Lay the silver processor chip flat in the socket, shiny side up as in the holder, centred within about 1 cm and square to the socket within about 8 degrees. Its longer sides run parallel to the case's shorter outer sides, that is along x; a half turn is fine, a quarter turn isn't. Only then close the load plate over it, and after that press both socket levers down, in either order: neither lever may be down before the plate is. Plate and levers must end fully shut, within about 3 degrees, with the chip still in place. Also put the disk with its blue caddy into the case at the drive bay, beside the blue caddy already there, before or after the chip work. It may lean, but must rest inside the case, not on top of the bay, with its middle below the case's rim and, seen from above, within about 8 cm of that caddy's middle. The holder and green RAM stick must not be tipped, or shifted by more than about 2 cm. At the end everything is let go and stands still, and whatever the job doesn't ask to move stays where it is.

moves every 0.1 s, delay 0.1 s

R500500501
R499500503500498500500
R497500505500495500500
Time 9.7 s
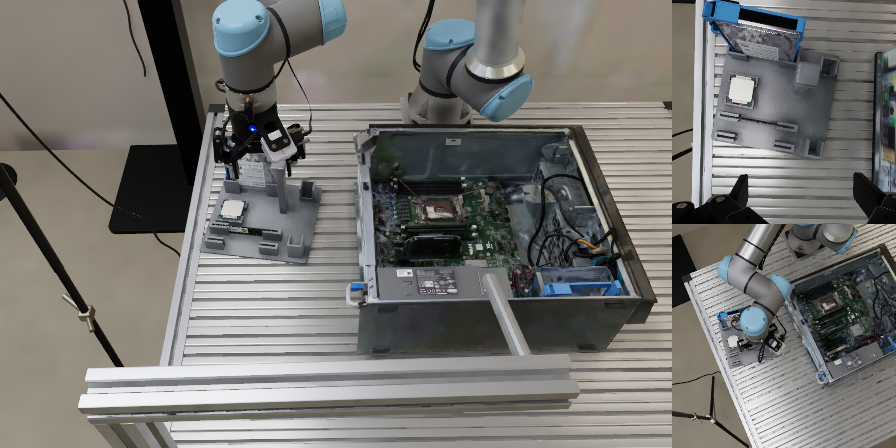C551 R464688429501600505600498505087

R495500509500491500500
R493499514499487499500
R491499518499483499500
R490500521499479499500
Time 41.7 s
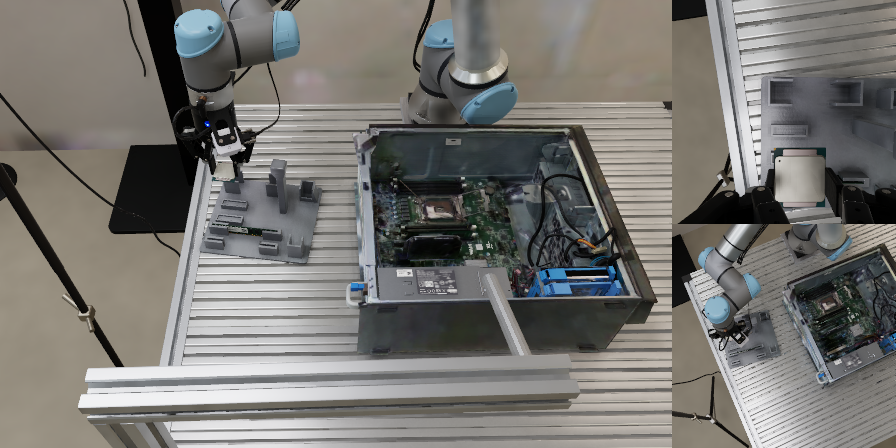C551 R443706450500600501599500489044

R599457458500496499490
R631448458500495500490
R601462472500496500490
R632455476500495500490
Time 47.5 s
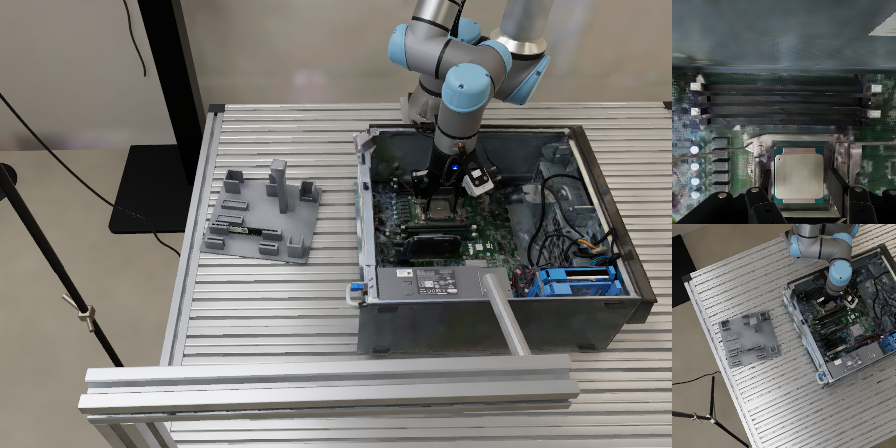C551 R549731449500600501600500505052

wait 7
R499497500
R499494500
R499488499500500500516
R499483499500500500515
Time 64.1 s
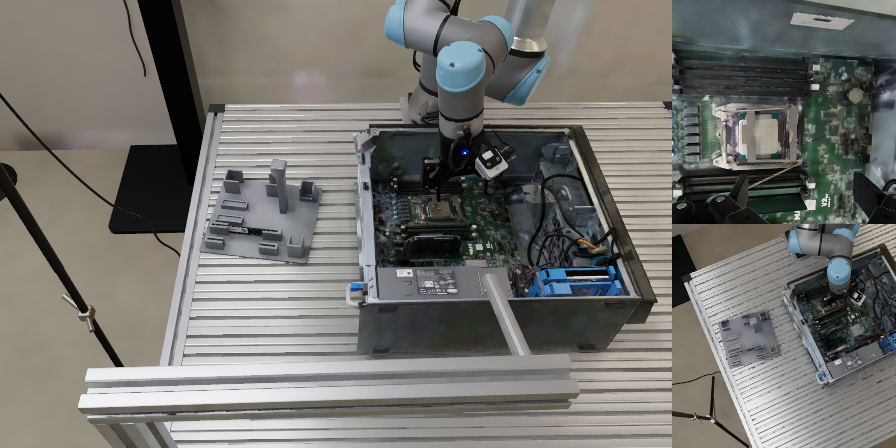C551 R557718443517598495598483506088

R496515493497500499500
R495519497
R495522498
R494524500
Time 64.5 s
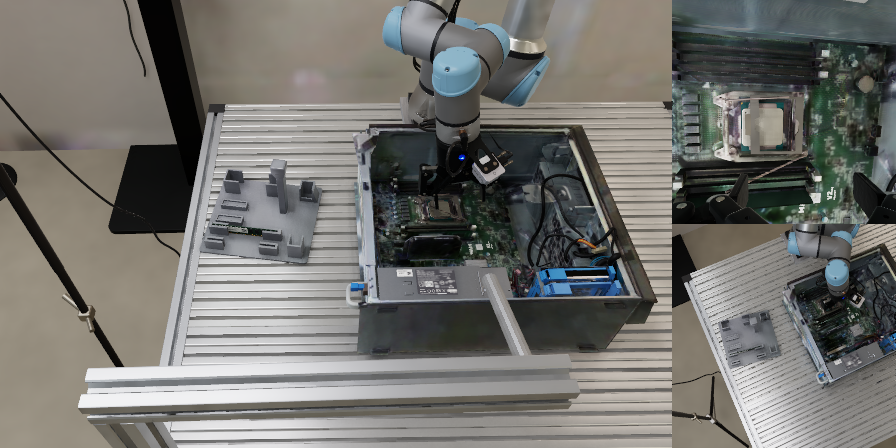C551 R556721441518598492598483507088

R496519500
R496520501
R497520501
R498521501
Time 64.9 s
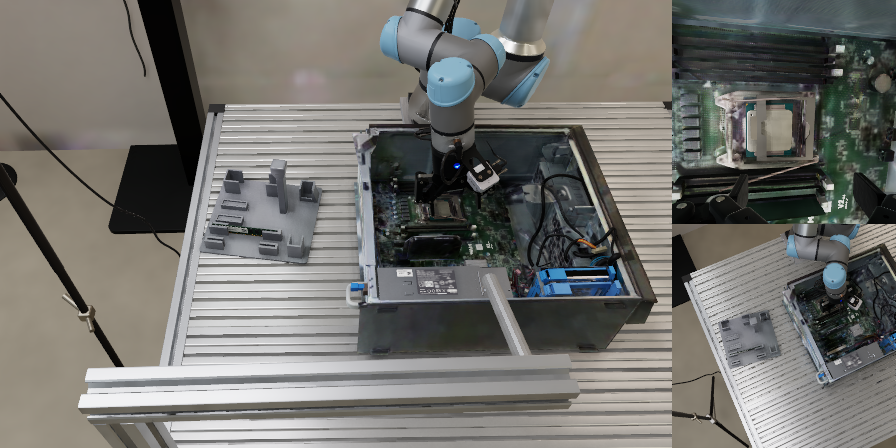C551 R555725440518598492598483507088

R499519501
R499517501
R500513501
R500511501
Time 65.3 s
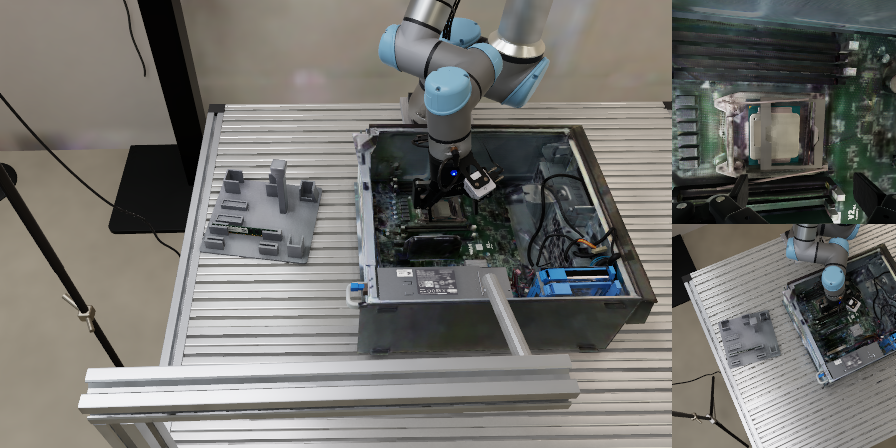C551 R555730440518598492598483507088

R501508501
R501505501
R501499501
R501494501
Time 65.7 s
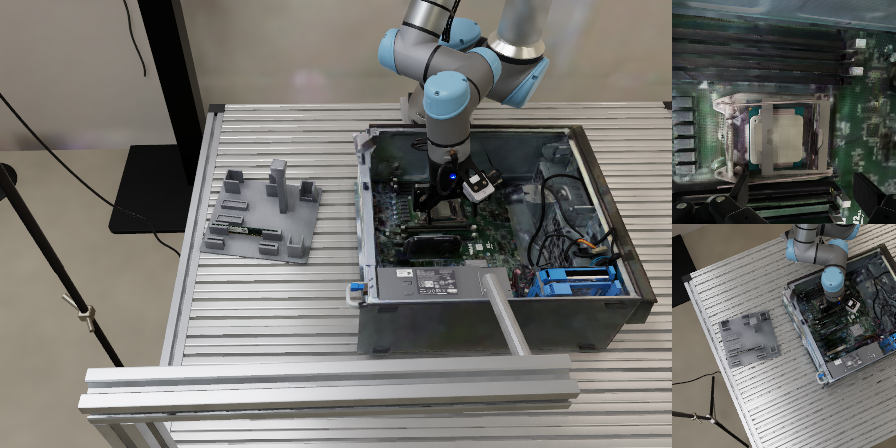C551 R555732440518598492598483507088

R501487501
R500482500
R500479500
R500477500
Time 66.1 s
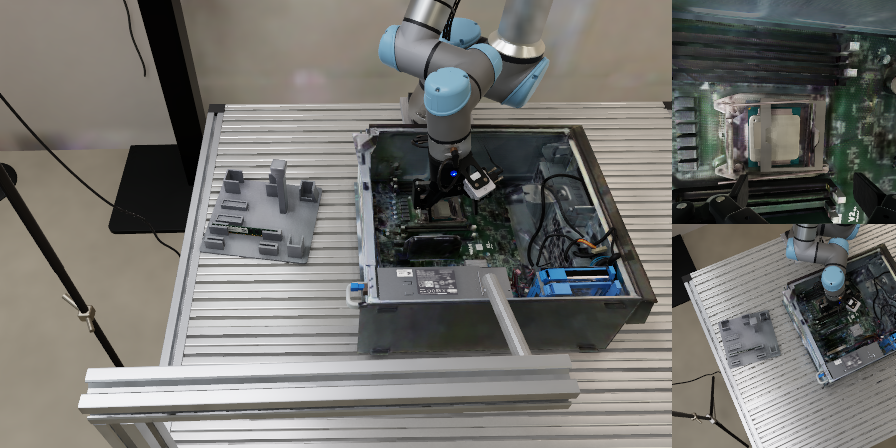C551 R555729441518598492598483507088

R500476500
R500475500
R500480500
R500486500
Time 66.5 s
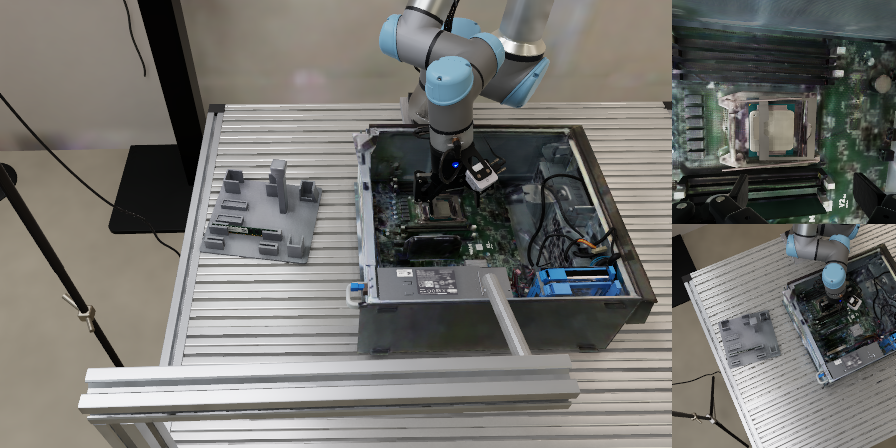C551 R555724441518598492598483507088

R500492500
R500496500
hold
hold
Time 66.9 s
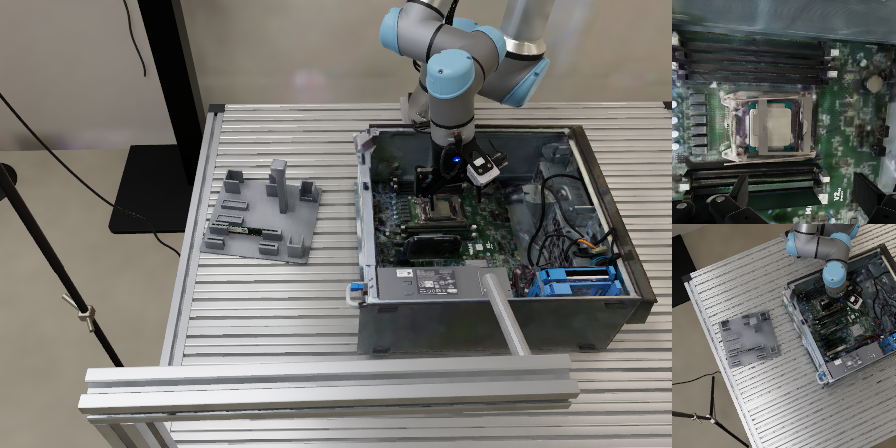C551 R555721441518598492598483507088

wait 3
R499494499501500501500
R495475495503501504500
R492448491505501508500
R491419489507502512500
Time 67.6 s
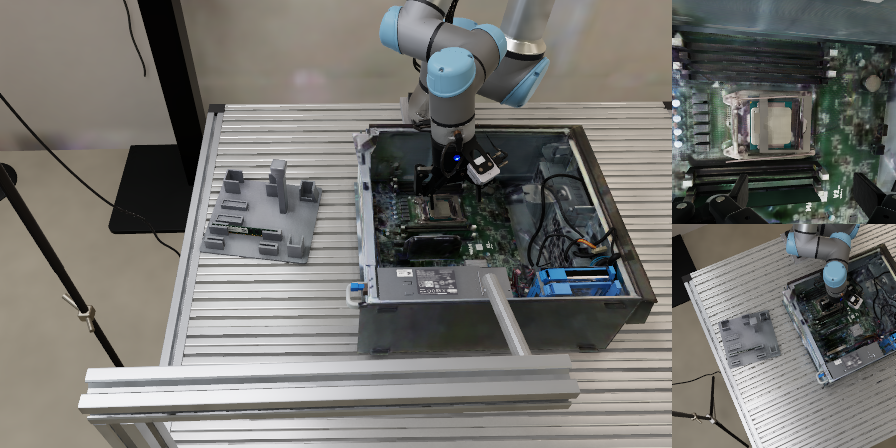C551 R554719440517598493598484506088

R493397492508502514500
R496390497507502514500
R499404502506501512500
R501432504504501509500
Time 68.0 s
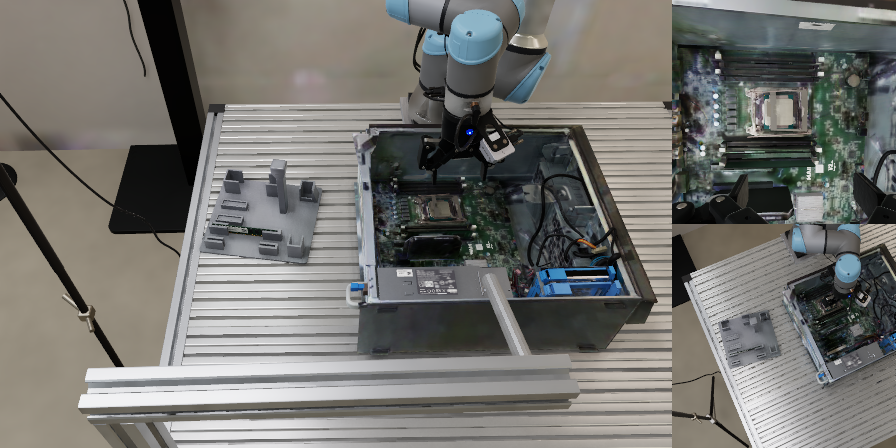C551 R552697438506600498600494504088

R501458504502501505500
R501478503501500503500
R501489502
R501495501
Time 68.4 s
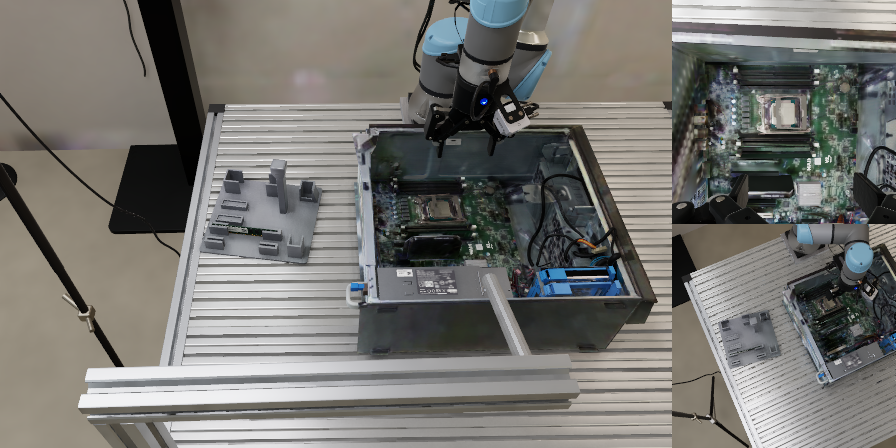C551 R552684438501600501600499504088

R501498500
hold
hold
hold
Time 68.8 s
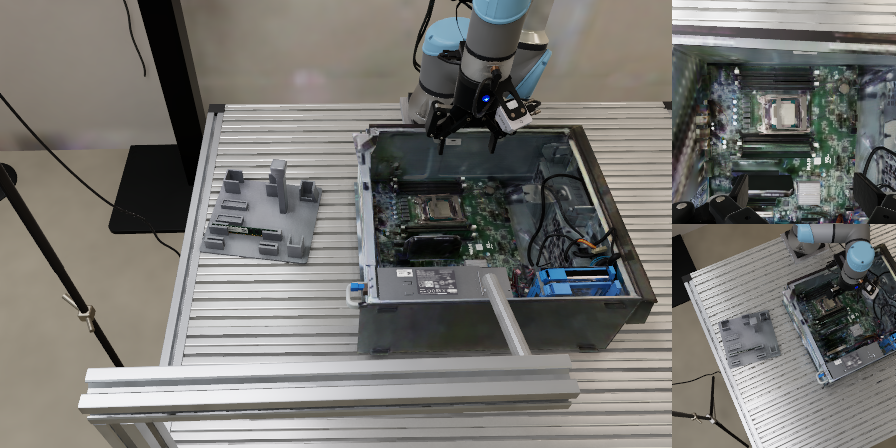C551 R552683439500600501600500504088

hold
hold
hold
hold
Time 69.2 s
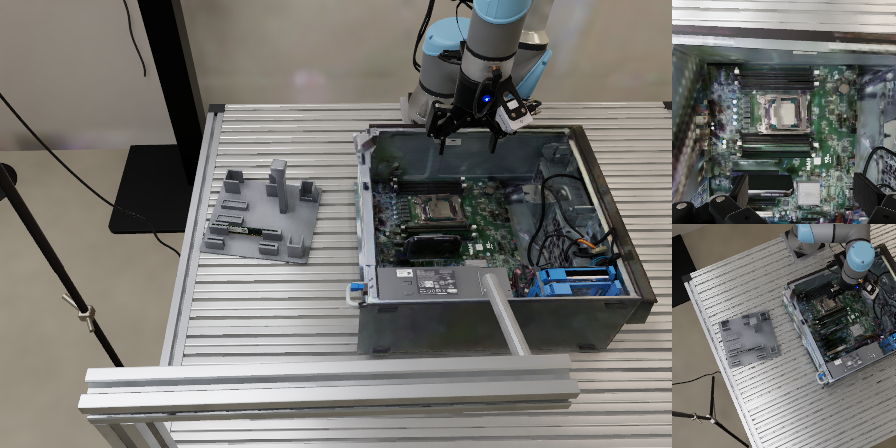C551 R552683439500600501600500504088

hold
hold
hold
hold
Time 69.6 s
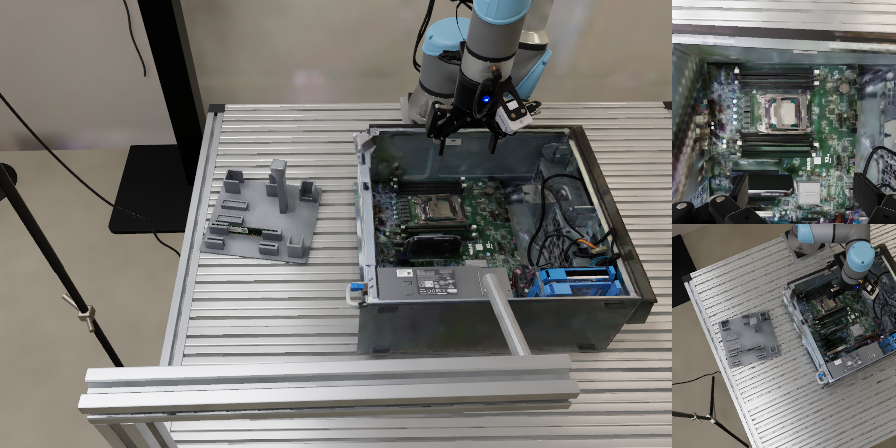C551 R552684438500600501600500504088

hold
hold
hold
hold
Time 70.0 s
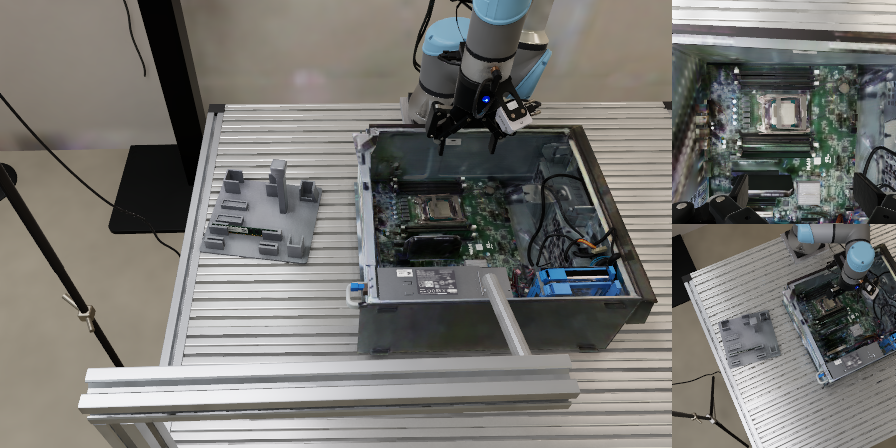C551 R552684439500600501600500504088

done
